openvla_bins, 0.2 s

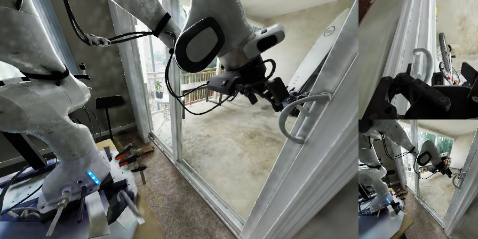R 276 -42 359, 64 67 36, -14 -36 92, 87. Camera 437, -3 -89 -45

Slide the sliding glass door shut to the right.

128 128 128 128 129 129 255
